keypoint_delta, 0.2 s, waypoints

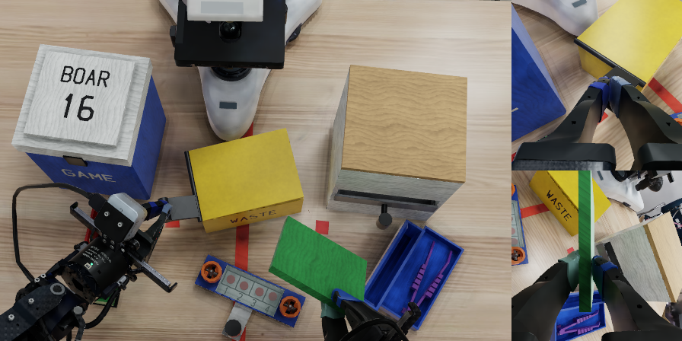R 86 709 97, -33 46 82, 46 -68 57, 9. L -119 802 228, 57 41 71, 78 0 -62, 0. Camera 903, 0 94 33, 100 0 0

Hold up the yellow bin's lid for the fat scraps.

R502506490522489515519503502 L512478503494497508493497507
